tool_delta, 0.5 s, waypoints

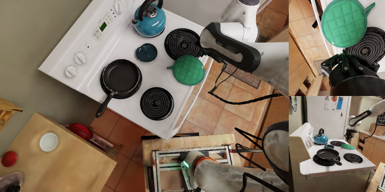R 338 686 400, 0 100 0, -74 0 67, 0. Camera 749, 1 97 22, 100 -1 0

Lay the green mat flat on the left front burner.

R503500502500497499501
